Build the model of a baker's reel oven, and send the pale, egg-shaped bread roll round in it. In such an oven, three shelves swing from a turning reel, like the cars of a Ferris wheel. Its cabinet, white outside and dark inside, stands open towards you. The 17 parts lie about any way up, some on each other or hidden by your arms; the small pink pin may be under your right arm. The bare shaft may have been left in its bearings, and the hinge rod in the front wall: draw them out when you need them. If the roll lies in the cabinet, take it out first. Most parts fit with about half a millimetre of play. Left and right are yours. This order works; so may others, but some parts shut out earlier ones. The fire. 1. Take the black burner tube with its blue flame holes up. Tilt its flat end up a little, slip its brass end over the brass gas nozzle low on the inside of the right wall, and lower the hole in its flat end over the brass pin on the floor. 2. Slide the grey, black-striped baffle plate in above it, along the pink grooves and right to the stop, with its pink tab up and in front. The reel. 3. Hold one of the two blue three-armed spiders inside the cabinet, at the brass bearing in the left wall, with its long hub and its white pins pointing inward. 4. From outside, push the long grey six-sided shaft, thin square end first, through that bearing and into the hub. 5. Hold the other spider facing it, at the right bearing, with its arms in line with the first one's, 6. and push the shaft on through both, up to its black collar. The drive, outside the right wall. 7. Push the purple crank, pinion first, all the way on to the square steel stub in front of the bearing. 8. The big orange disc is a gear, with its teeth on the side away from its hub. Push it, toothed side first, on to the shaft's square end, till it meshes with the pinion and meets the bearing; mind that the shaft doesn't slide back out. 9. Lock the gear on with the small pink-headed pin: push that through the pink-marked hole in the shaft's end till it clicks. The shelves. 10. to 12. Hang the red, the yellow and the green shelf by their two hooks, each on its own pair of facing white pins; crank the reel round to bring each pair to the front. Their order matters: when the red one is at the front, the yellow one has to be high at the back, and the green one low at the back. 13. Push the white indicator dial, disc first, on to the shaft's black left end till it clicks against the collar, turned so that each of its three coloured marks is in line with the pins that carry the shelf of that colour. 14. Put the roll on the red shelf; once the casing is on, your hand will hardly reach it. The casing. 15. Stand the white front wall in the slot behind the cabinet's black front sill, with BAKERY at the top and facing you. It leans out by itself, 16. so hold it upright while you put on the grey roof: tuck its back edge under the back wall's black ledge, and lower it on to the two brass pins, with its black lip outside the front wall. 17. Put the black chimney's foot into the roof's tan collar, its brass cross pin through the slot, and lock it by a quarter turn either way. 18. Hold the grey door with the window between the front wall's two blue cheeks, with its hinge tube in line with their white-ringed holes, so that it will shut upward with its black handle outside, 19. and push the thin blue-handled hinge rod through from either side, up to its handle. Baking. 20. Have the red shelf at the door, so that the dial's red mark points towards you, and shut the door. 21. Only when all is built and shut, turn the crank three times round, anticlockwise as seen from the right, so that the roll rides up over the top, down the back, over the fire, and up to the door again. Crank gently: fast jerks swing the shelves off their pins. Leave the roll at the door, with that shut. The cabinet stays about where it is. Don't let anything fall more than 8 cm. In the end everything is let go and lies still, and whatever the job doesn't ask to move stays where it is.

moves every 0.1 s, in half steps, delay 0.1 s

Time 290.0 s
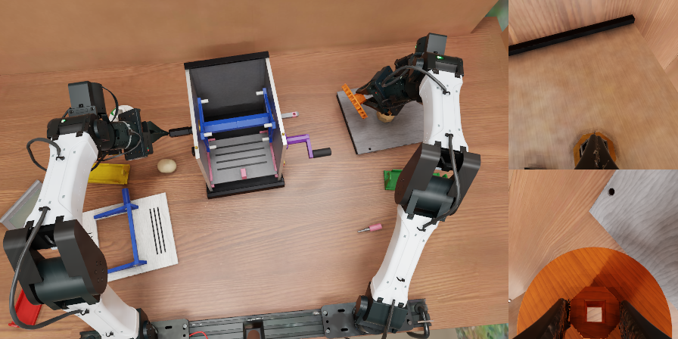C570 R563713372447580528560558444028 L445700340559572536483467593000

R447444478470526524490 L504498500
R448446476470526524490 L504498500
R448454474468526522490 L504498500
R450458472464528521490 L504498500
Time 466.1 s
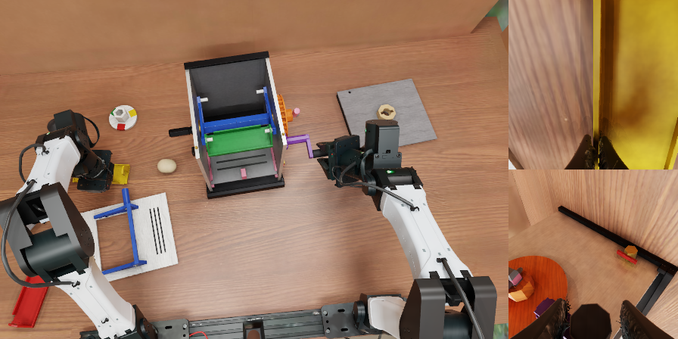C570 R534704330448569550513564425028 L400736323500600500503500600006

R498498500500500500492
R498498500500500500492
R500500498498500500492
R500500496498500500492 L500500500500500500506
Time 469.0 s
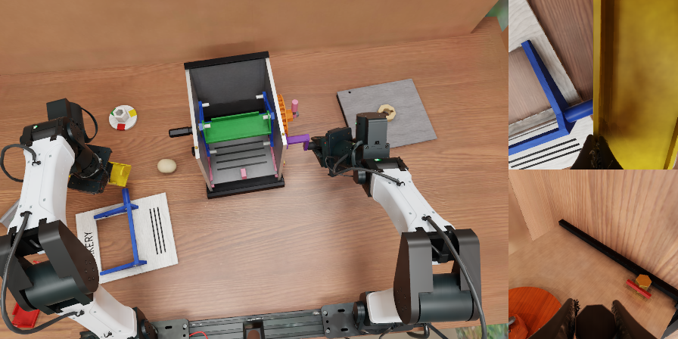C570 R532713340447568551513566426018 L409712315498600500519500598003

R489498535 L551452456505544510500
R490498529 L543458461505538508500
R490490531 L543456457507542509500
R490482533 L546460447507546511500
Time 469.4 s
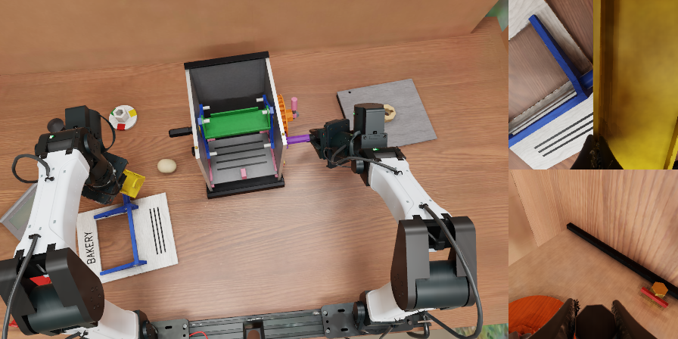C570 R531712345447568550513565425018 L418708309495600501536501593003

R490484531 L537466459505538508500
R492474531 L535466456507540509500
R490466531 L536472446505544510500
R490452533 L545474431505554510500
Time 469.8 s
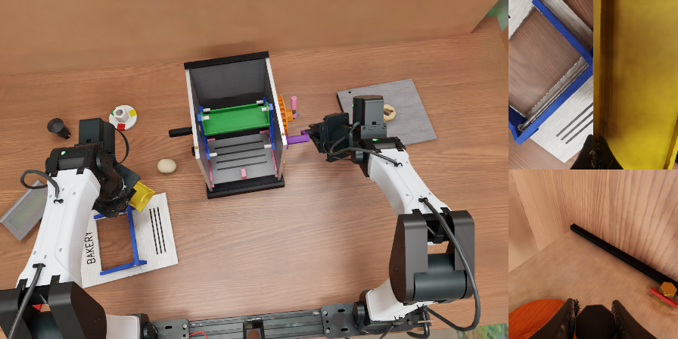C570 R531710347447570548513563423018 L425705301492600502553502585003

R490440533 L543472431507556511500
R492434525506502500500 L537480431507558511500
R493428518508500503500 L533486430505558512500
R494426506508500503500 L532490440503558512500
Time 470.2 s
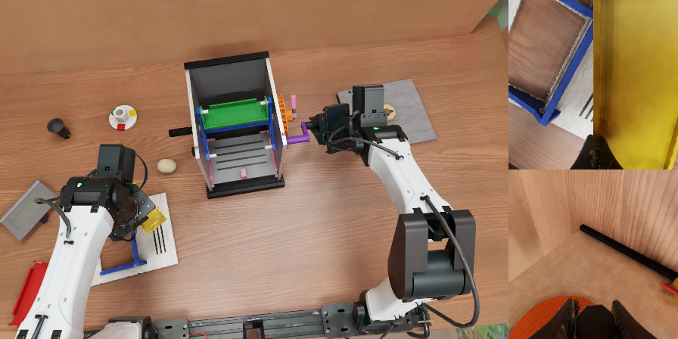C570 R530705350449571548514562423018 L433703290490599507574503568003

R496422498508500503500 L532490450501556514500
R497420484508500503500 L535490466501556514500
R500416472510500505500 L536488479499556514500
R500432466508500505500 L539486487499554514500
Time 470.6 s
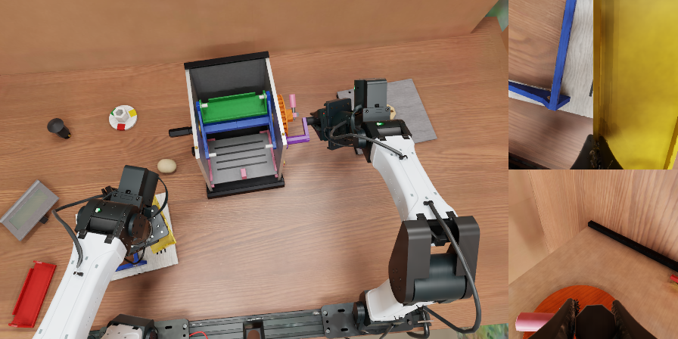C570 R531699350449571549513563423018 L440704282487599510589508544003

R500456466 L539486489499554516500
R498476476 L541484491501554516500
R497482482 L541482493501554516500
R497484486 L540482495501554516500
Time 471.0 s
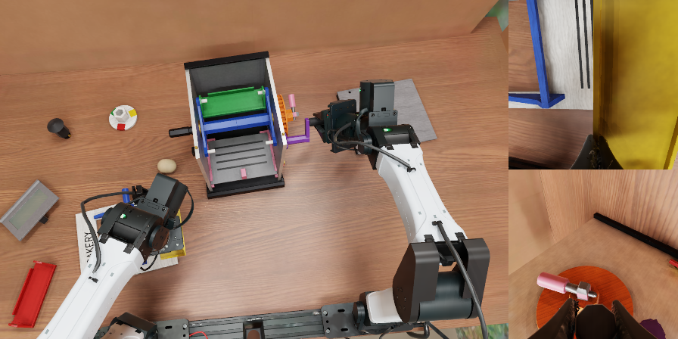C570 R531694347450570551513564424018 L447703280483598512597515517003

R497484488 L540480495501552514500
R495484488 L542476499503552514500
R497484488 L544474503503552512500
R497484488 L545472513505554510500
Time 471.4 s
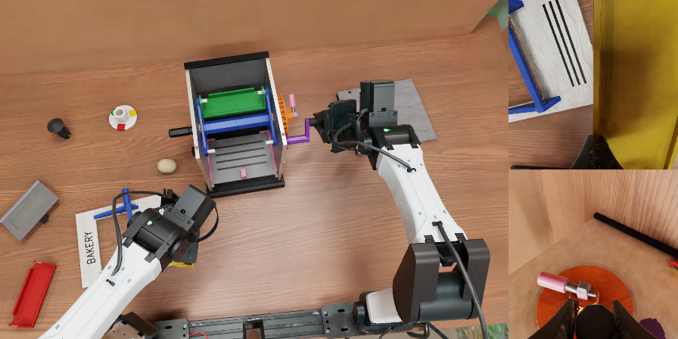C570 R531694347450570551513564424018 L455704277479597514597522490003

R495484488 L545470521505554508500
R495484488 L546470529506556506500
R497484488 L547470538504558506500
R497484488 L551472544506560504500
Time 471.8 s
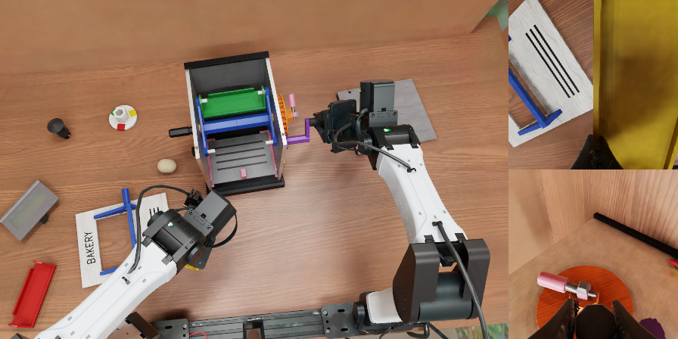C570 R531694347450570551513564424018 L461703278478596518590527465003

R497484488 L555472546506560502500
R495484488 L555472544506562502500
R495484488 L555474544506562504500
R497486490 L557474544506562504500
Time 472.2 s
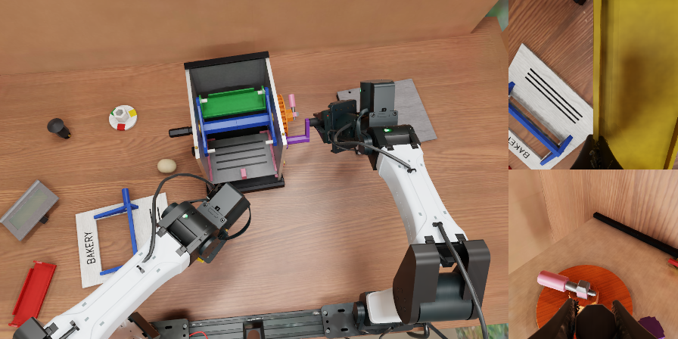C570 R531694346450570550513564424018 L468702284481596523577529442003

R497486490 L559474542506562504500
R495486490 L559472542508562505500
R495486490 L561472541508562505500
R497486490 L546474529508546505500
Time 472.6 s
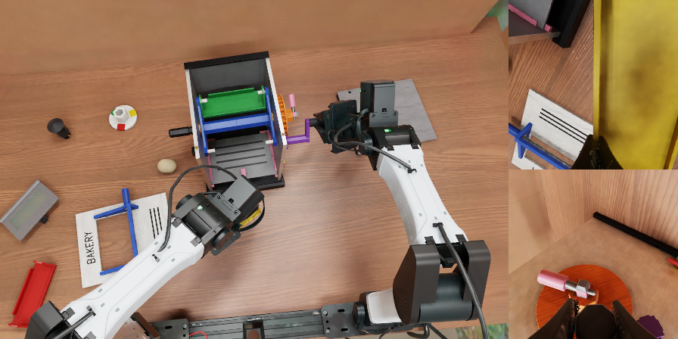C570 R531694346450570550513564424018 L476702289485595527557531424003

R495486490 L542474527508542505500
R495486490 L542474527508540503500
R495486490 L546472529508540501500
R495486492 L537474521508530501500
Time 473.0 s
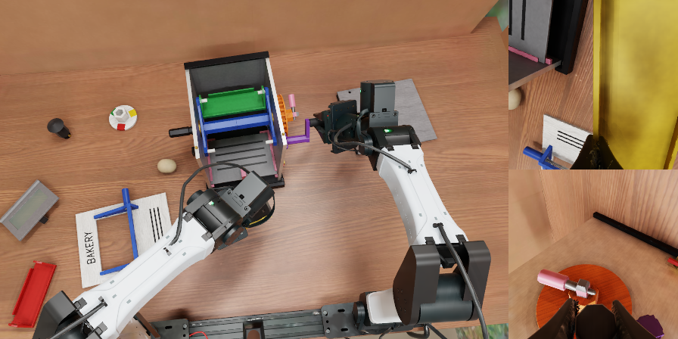C570 R531694346450570551513564424018 L480702292487595530540532414003

R495488492 L533474518508528499500
R494488494 L533474518508524499500
R494490494 L533472520508524499500
R494488494 L535474521506524498500
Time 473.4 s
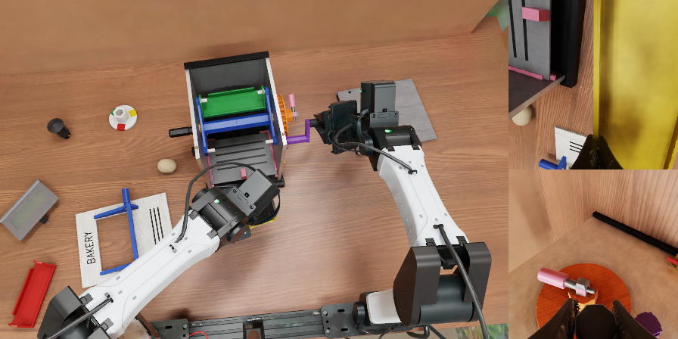C570 R531694346450570550513564424018 L483703293489594531529533410003

R494488494 L531474518506520496500
R494490496 L531474516508520497500
R494490496 L531474516508520497500
R494490496 L529474514506518496500
